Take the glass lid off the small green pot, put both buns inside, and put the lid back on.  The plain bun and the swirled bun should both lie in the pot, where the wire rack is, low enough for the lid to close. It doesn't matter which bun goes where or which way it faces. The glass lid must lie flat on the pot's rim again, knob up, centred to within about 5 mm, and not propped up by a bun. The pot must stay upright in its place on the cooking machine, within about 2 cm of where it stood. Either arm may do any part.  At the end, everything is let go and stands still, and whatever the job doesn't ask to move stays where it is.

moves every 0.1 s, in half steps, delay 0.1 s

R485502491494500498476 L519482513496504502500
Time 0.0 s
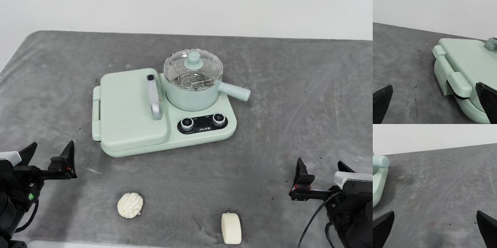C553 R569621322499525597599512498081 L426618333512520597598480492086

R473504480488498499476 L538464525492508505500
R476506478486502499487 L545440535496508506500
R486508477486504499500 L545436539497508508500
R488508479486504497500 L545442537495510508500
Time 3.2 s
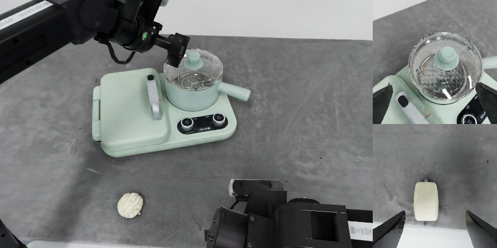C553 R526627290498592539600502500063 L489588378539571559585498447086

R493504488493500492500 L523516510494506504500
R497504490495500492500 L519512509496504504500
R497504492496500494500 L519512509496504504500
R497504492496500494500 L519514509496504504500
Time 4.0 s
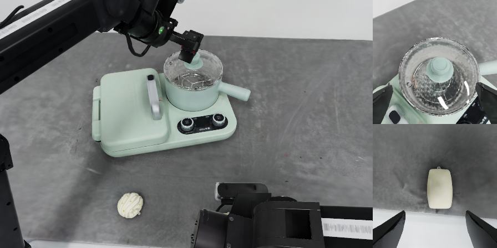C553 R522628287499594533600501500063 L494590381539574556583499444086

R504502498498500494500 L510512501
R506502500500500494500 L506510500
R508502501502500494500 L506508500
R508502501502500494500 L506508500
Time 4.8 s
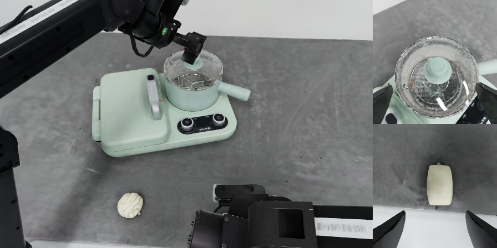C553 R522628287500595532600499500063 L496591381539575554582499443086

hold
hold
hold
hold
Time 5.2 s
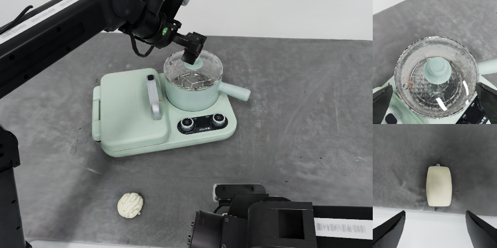C553 R522628287501595533600499500063 L496591381539575554582499443086

R503518510 L509516509500500500470
R505534520500498500500 L519530519500500500470
R502544526500496500500 L524540526500500500482
R496546526498494502500 L524538528
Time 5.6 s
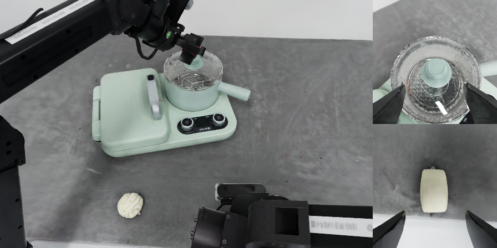C553 R524633290503594533600497500063 L498597384538576553582499443057

R494546523498494502500 L522532533
R491548519498494504500 L522532533
R491542515498494504500 L518528527
R489534513498496504500 L514522523
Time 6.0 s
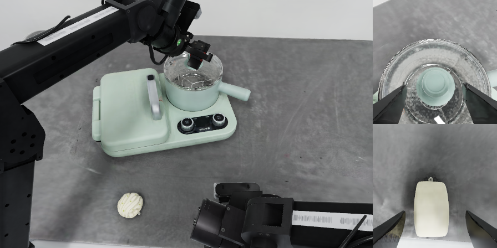C553 R525643294503594533600497502063 L503605389538576553582498443057

R490518507498496504461 L509508515502498498460
R492506501498498504461 L503500508502498498460
R494502498498498502475 L500496504502500500472
R494502496498498502493 L500496504502500500486
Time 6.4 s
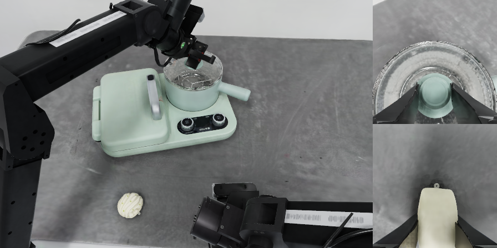C553 R524644295502594533600497502028 L503606390539576553582498443030

R494502496 L500496504502498500486
R494500498 L498496504502498500486
R496500498 L500496504
R496482494498500502506 L500482504
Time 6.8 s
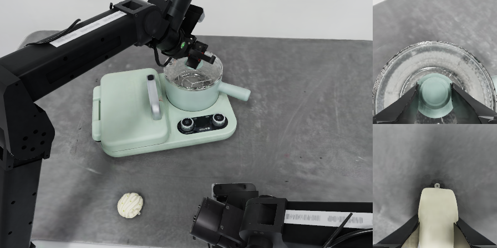C553 R524645295501594533600498503028 L504606390539576553582498443030

R497462490 L500468502
R498436500 L500450502
R501424510 L500438502
R503442516 L500460500
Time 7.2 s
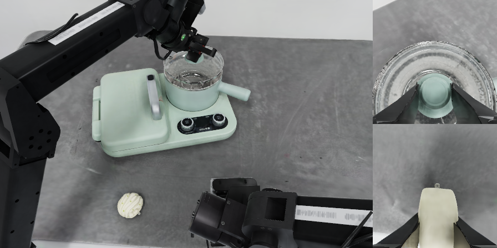C553 R522634295499595533600500503028 L504598391539575553582498443030

R505470516 L498486498
R505484512
R501486510
R501486510 L500490502
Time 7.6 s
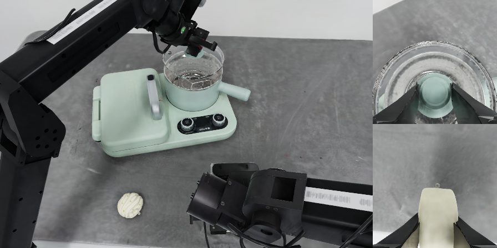C553 R522629298500595532600499502028 L503597390538576552582499443030

R501488510 L502490502
R501488510 L502490502
R501488510 L502492502
R500492506 L500492502
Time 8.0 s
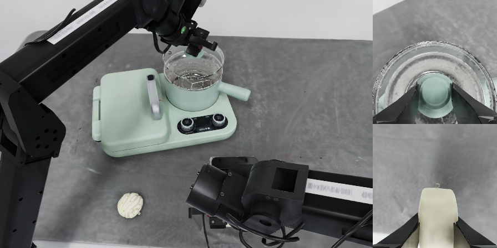C553 R522627300500595532600499502027 L504597391538576553582499443030

R502498502 L500494502
L500496500
hold
hold
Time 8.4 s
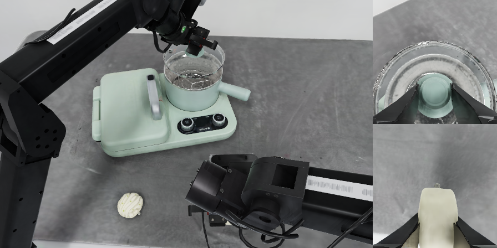C553 R522627300501595532600499503027 L504596391538575553582499443030

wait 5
R497486520500496500500 L476500504500496500490
R493474539500494500500 L452500507500492500490
R490468551500492500500 L437500512500490500490
R489472549498490500500 L437502514500488498490
R490476551498490500500 L441504512500488498490
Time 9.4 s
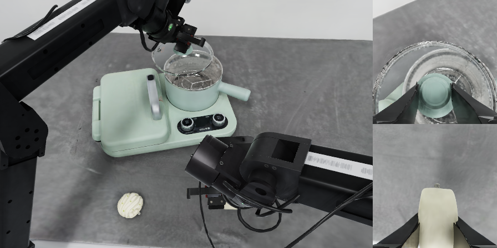C553 R520621309499595532600499505027 L493596392535575556586499449030

R488478551500488500500 L443504510500490500490
R488480553500488500500 L441502510500488500490
R488480553500488500500 L441504510500488500490
R488480555500488500500 L441504510500486500490
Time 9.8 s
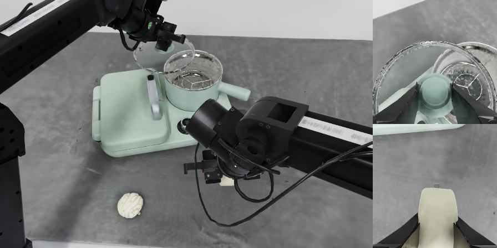C553 R519617319498595532599499511027 L482596394531575559589499455030

R488480553500488500500 L439504510500486500490
R488482553498488500500 L439504510500486500490
R486484553498488500500 L439504510500486500490
R486484555498488500500 L439504510498486500490
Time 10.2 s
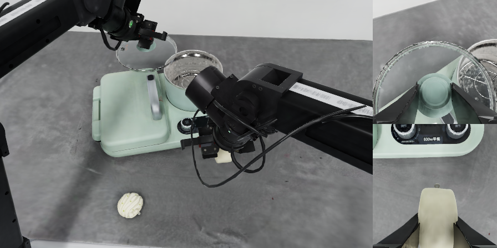C553 R517613330496595531599499517027 L470596396525575562593499464030

R486484555500488500500 L439504510498486500490
R488484555500488500500 L438504508498486500490
R486484555498488502500 L438506508498486500490
R486486555498488502500 L438506508500488500490
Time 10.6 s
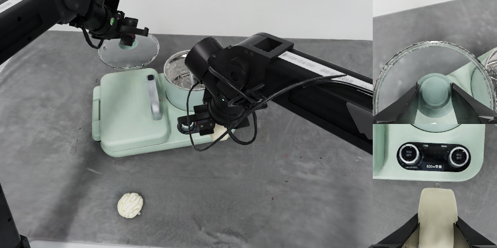C553 R515609343493595531597499524027 L457595398519575564596498474030

R486486553498488500500 L438504508500488500490
R486486553498488500500 L446504508500490500490
R486486553498488500500 L452504507500492500490
R488486553500488502500 L462504507
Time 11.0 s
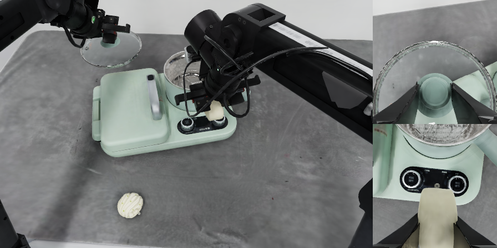C553 R513606353492595530596499529027 L447595399514575565598499481030

R488488553500488502500 L466504504498496500490
R486488555502488502500 L476504502
R484490555504488504500 L482504501498498500490
R484494555506488506500 L492504499
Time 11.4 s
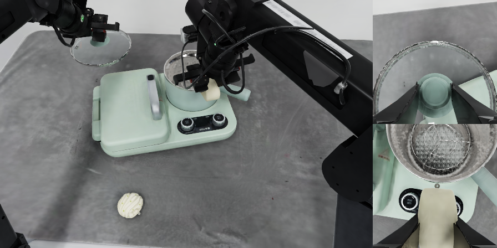C553 R511603364489594532594499535027 L442595400512575566599499484030

R484496559511490507500 L496504498
R484502559511490507500 L498504498
R480504564511490507500 L498504498
R480518560508490505500 L498504498
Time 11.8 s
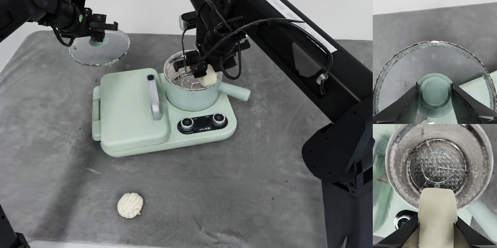C553 R509603375484592537592500540027 L442595400512575566599499484030

R482532553504490504500 L498504498
R485546539500492502500 L500504498
R488556525500494502500
R489554513494496498500
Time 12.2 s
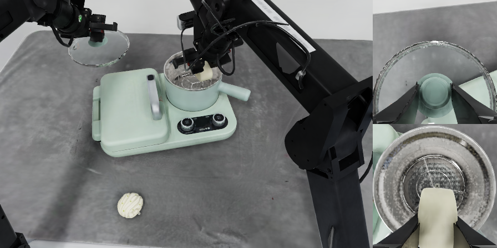C553 R508612382484592536590499544027 L441596400512575565599499484030

R489548509490496497500
R492540505486498497500
R496540498484498495500
R498526496488500497524
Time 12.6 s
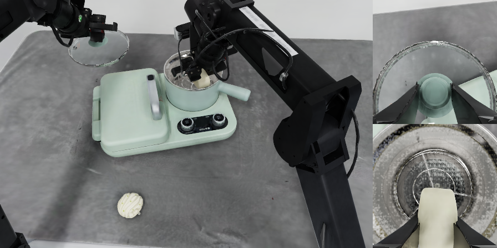C553 R508618383486594530589499545027 L441596400512575565599499484030

R496514496494500498524
R494506500498500502514
R494506500
R492478503509500507500
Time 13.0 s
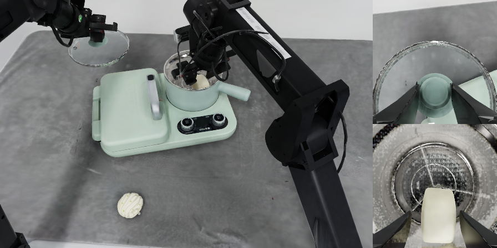C553 R508619382487595528589499545050 L441596400512575565599499484030

R492444505519500513500
R490444507519500513500
R483450493513498509500
R478460471
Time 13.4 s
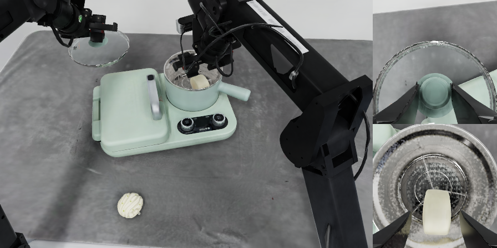C553 R507609381482592536589499545050 L441596400512575565599499484030

R473470454500498502530
R472478444500498502530
R474496446498498500517
R474508450496500498500
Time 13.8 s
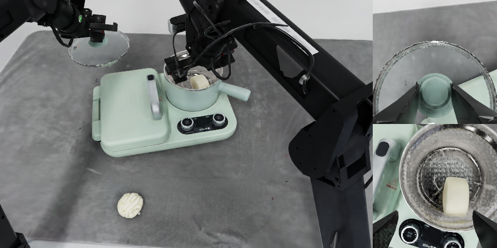C553 R502606370482592534588500548080 L441596400512575565599499484030

R474512450496500498500
R474514450
R474514450
R475514452504500504500
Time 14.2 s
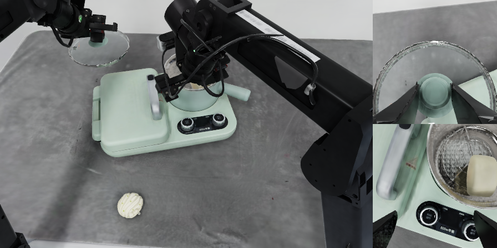C553 R499609360483594531587500549080 L441596400512575565599499484030

R473514454506498506500
R473514456508498505500
R473514456508500505500
R473514454508500505500
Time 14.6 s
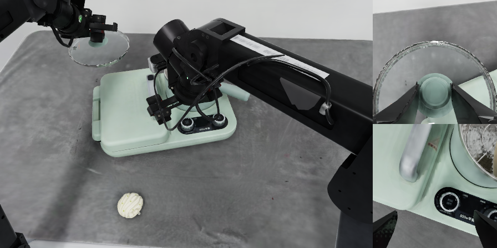C553 R495612350481593533586500551080 L441596400512575565599499484030

R473514454508500505500
R473514454509500507500
R473514454509500507500
R473514454508500505500
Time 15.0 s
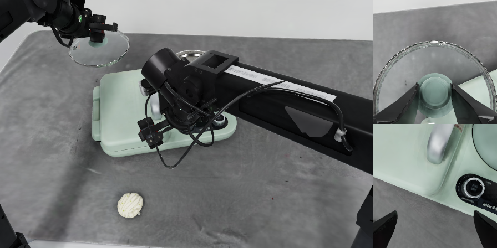C553 R491616339478591535585500553080 L441596400512575565599499484030

R473514454508500505500
R475516454508502505500
R475514454509502507500
R473514454509500507500
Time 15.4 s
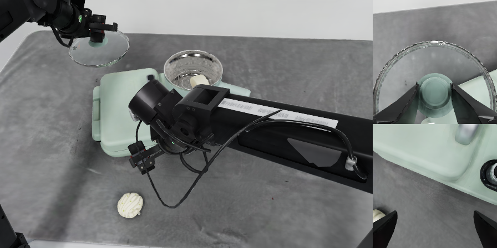C553 R486620329476589538584499554080 L441596400512575565599499484030

R473512454506500506500
R475514454506502506500
R477514452506502506500
R477514452506502506500
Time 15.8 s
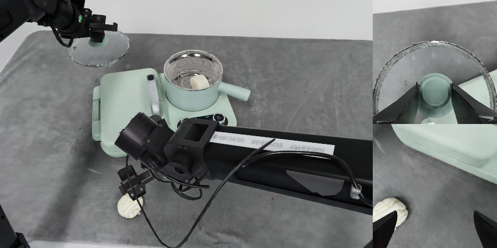C553 R482624318474588540583499556080 L441596400512575565599499484030

R475514452507502508500
R475514454507502508500
R484506473506502506500
R486506479506502504500
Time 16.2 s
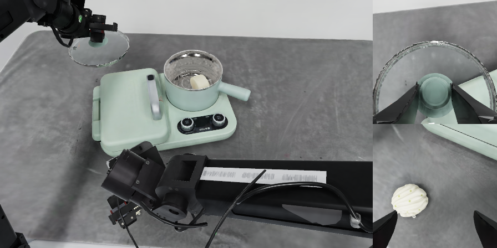C553 R478627309471586543582499557080 L441596400512575565599499484030

R486508477506502504500
R484510471
R489506483
R493506488
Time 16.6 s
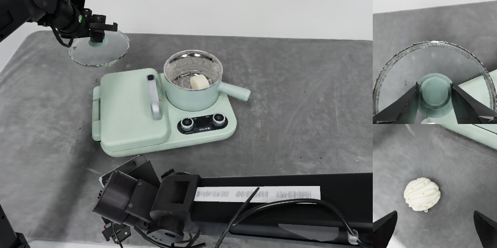C553 R476628304470585544582499558080 L441596400512575565599499484030

R493506488
R493506486
R493506488504502504500
R493506490
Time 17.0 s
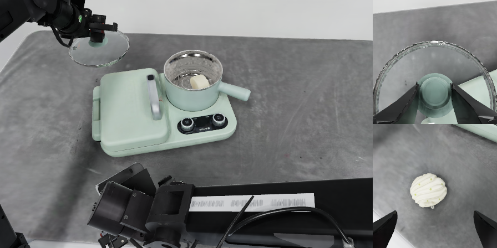C553 R475629302470585544582499558080 L441596400512575565599499484030

R493504488
R493502492
R496502496
hold
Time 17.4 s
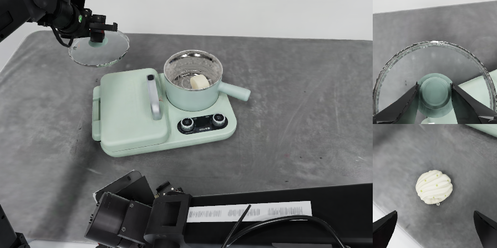C553 R474630300470584545582499558080 L441596400512575565599499483030

hold
hold
R489514513
R482530523
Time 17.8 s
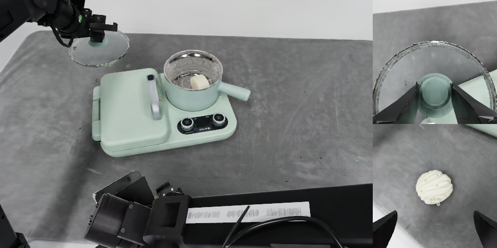C553 R473631300470584545582499557080 L441596400512575565599499484030

R478540530
R474540530
R472540528
R472542526
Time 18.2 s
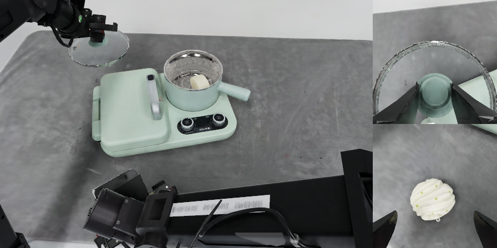C553 R470640306471584546583498556080 L441596400512575565599499483030

R477536522
R481530517
R487514509500498502461
R492504503500498502461
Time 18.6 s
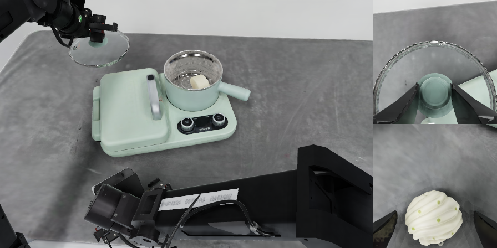C553 R467646310471584546583498556066 L441596400512575565599499483030

R494498500500498502476
R496498500500498502492
R496500500500498502492
R498500498500498500492
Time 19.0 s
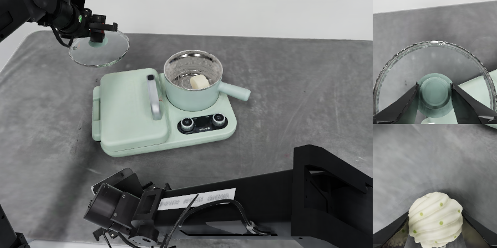C553 R466645310470583547583499556050 L441596400512575565599499483030

R505484492
R515466485
R523442490
R532430502
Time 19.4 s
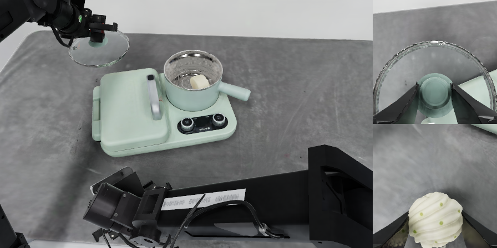C553 R469638308469583546582499557050 L441596400512575565599499483030

R531436520
R528442532
R517470521
R508490505
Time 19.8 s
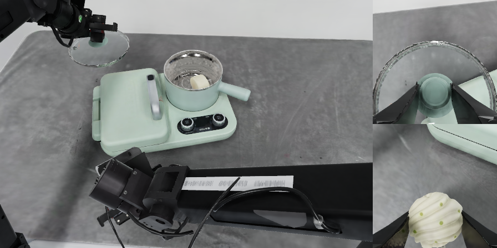C553 R473629313470583547583499556050 L441596400512575565599499483030

hold
hold
hold
R508480522
R513462545
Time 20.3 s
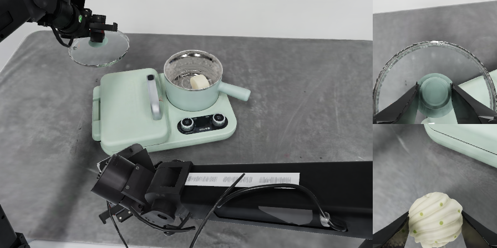C553 R474627315470584546582499557050 L441596400512575565599499483030

R511464539
R513466537500502500490
R515464541
R518458551
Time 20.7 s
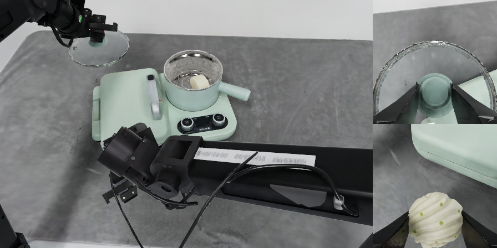C553 R476621322470584546583499555050 L441596400512575565599499483030

R518458551500502500490
R517456549
R513468537
R512476535500502498490
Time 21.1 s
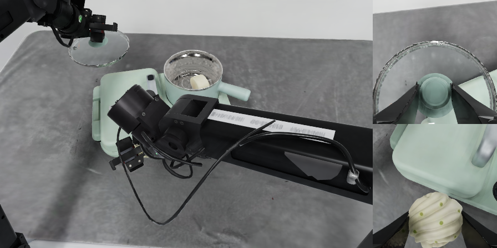C553 R479612332470583547584500554050 L441596400512575565599499483030

R513476539
R518470551
R518470551498502500490
R515476549
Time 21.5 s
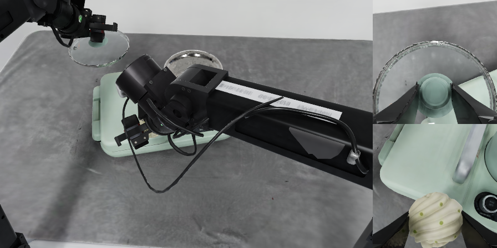C553 R482606342471583547585500552050 L441596400512575565599499483030

R515480549
R516482551500502498490
R518482553
R518486555
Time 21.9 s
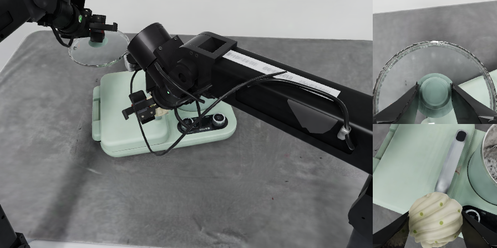C553 R485601353472583548586499551050 L441596400512575565599499483030

R518488557498502500490
R518492555
R516494555
R516498555498500500490
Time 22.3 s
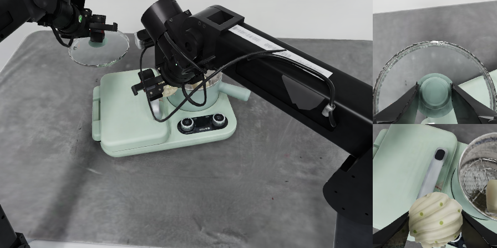C553 R489599364473583548587500549050 L441596400512575565599499483030

R516500557
R518502557498502500490
R518504557
R518506555502502500490
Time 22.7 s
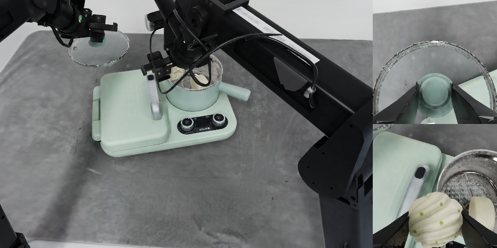C553 R492599374474583549588500548050 L441596400512575565599499483030

R516510555504500502490
R514512557506500504490
R514512561506500506490
R514516561506502506490
